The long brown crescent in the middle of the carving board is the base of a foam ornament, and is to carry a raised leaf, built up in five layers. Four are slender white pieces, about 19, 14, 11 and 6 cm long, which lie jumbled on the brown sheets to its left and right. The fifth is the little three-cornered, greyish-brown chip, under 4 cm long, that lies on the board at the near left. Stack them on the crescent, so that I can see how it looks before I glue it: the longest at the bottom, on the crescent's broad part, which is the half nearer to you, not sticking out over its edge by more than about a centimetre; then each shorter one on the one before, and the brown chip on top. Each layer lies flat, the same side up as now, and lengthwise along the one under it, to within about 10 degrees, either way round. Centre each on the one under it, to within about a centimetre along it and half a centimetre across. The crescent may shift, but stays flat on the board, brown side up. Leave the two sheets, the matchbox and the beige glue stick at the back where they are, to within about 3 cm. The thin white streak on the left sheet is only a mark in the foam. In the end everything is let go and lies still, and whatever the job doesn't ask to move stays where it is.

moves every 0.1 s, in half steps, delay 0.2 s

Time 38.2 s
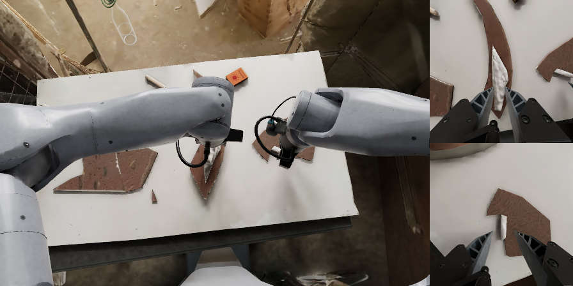C576 R542705298498600498537502593041e594588272 L493695299498600501599502488020e424605275

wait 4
L500512498
L499524496
L499522494
L501516494
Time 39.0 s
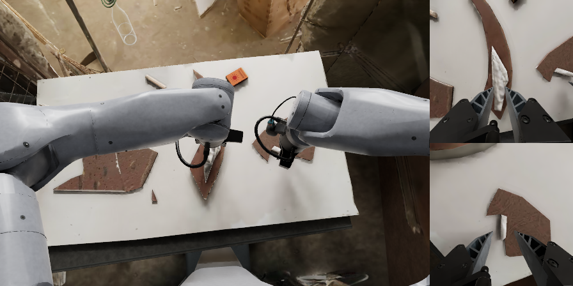C576 R542705298498600498537502593041e594588272 L493696299498600501599502488020e424605275

L502512498e509494505
L502512498e509490507
L500506502
L502502502500498502514
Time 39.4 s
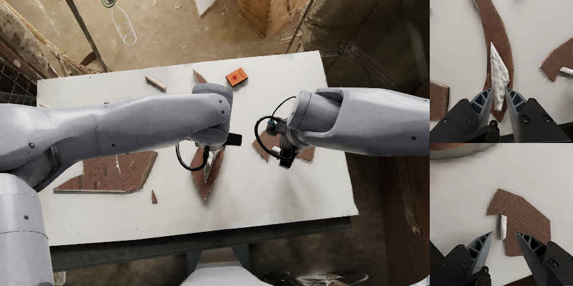C576 R542705298498600498537502593041e594588272 L493699298499600501599502488020e424606275

L502502502500498500513
L502500502500500500511
hold
hold
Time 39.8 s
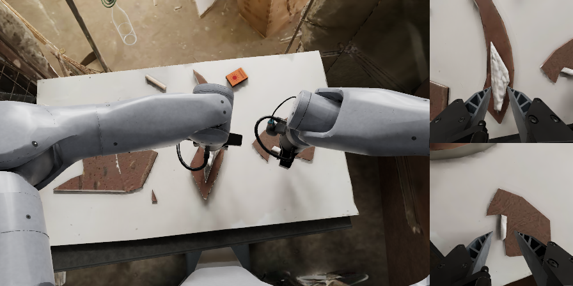C576 R542705298498600498537502593041e594588272 L493699298498600501599502488032e425605276

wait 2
L500488500
L500476500
L502468502
L500468502
L500478502
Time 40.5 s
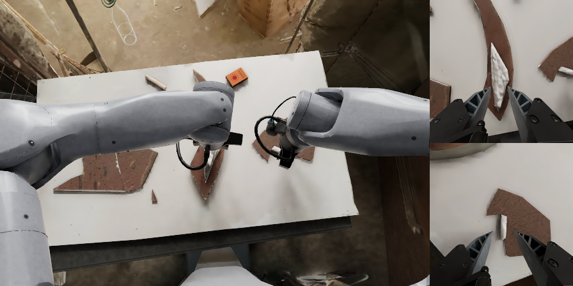C576 R542705298498600498537502593041e594588272 L493696298498600500599502488032e425603276

L500480502
L498474500e497474506
L500468500e497470506
L499470504
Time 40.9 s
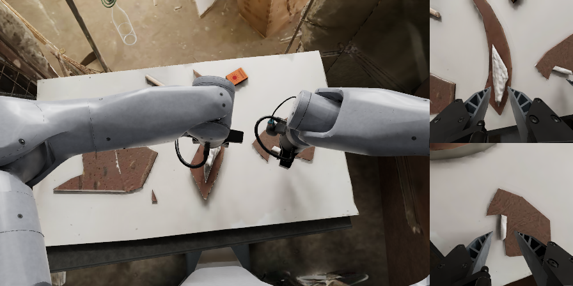C576 R542705298498600498537502593041e594588272 L493692298498600500599502488032e424601276

L498482502
L500492502
hold
hold
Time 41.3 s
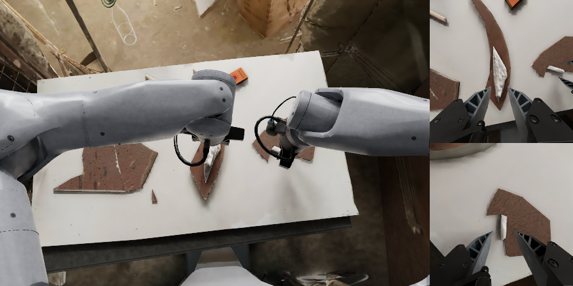C576 R542705298498600498537502593041e594588272 L493687298498600500599502488032e423597277

hold
L487508494500494500500e489502494
L452530480500484500500e462508481
L409558456500470502500e429514460
L375576427498460502500e405516439
L366578402496454499500e393514421
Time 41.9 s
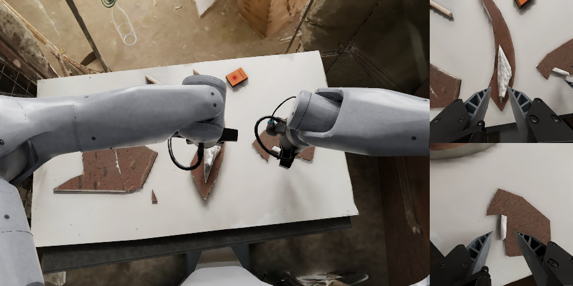C576 R542705298498600498537502593041e594588272 L487691296498600502600502496032e418598274

L370568386496452499500e397510410
L392552383496456499500e413504408
L421534399496464499500e434500421
L453518431498478498500e459498446
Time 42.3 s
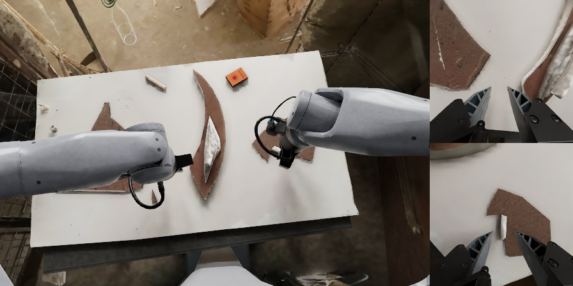C576 R542705298498600498537502593041e594588272 L460705276498600501595501532032e398600258

L480508467498492498500e483498476
L495502489
hold
hold
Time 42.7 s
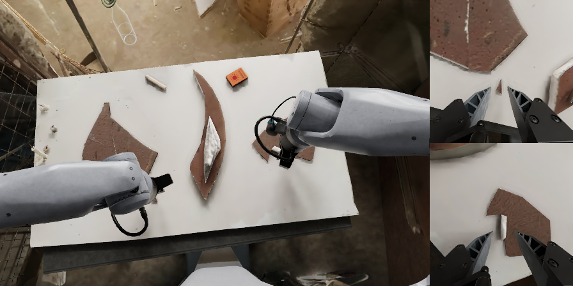C576 R542705298498600498537502593041e594588272 L454708268499600499591501541032e392599250

hold
R500510500500502500489
R500518500500502500489
R498518498500500500493
R498516500
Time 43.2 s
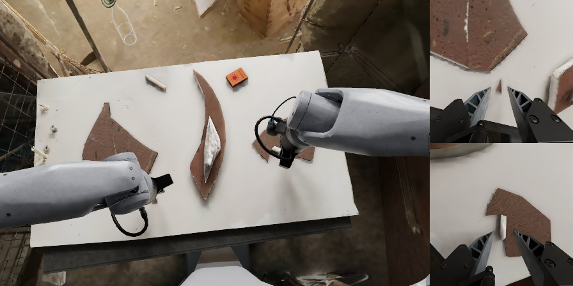C576 R542706299498600498538502593034e594588272 L454708268499600499591501541032e391599250

R498516500e482494516
R500512500e482488516
R500506502
R499504504
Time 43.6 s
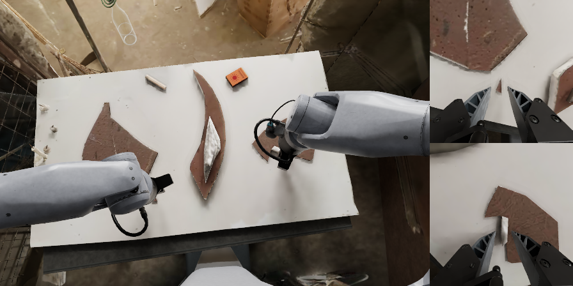C576 R542710298498600498538503592031e592589274 L454708268499600499591501541032e391599250

R498504500500500500470
R500502500500500500470
R498502500500500500483
R500500500500500500490
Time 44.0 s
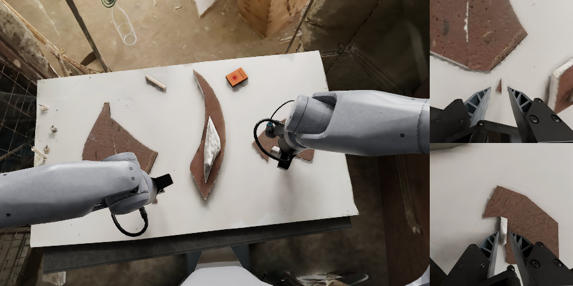C576 R542710298498600498538502593014e591589275 L454708268499600499591501541032e391599250

R498500500500500500490
R498500500500500500490
R498488500
R498476500
R500468500e502468500
R500468500e500464502
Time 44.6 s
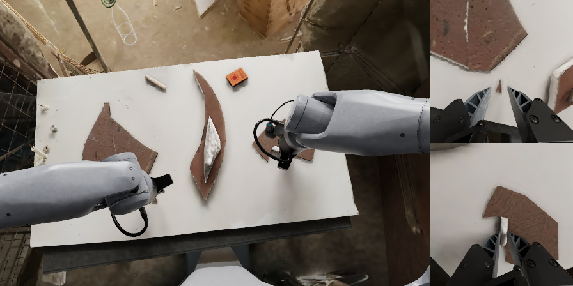C576 R542709298499600498537502593011e591588275 L454708268499600499591501541032e391599250

R499472504
R496482503
R498494500
hold
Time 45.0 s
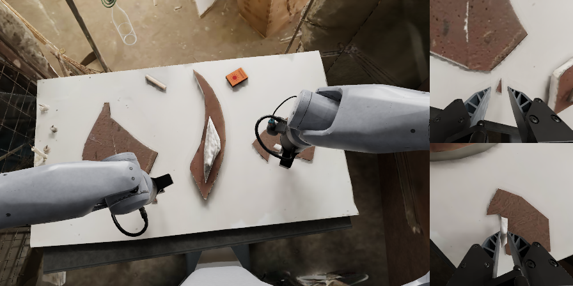C576 R542704299498600498538502593011e591583275 L454708268499600499591501541032e391599250

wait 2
R494498501500498502490e498498502
R478496513503488504490e491496507
R454492530511476510490e478494517
R426488541514464514490e462490525
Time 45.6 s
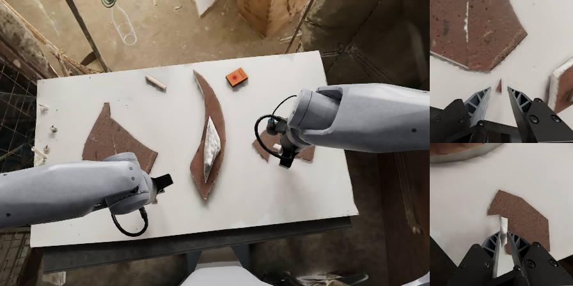C576 R541704299497600498536502593011e590582275 L454708268499600499591501541032e391599250

R408482540514450514490e449486532
R393478534516438514490e439484536
R382474525514430514490e429482537
R380474506513422512490e421480534
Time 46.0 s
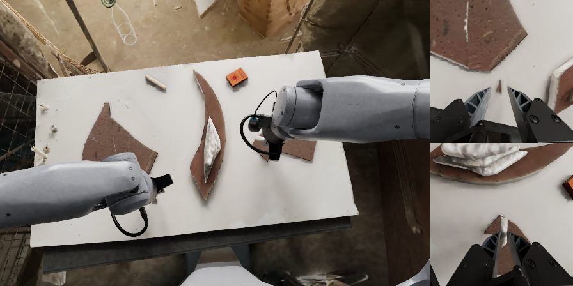C576 R526701306487599505508496600011e583580280 L454708268499600499591501541032e391599250

R386476493511416506490e415480531
R402480477508410499490e412480527
R419482471507410495490e411478520
R439486470508412489490e413478515
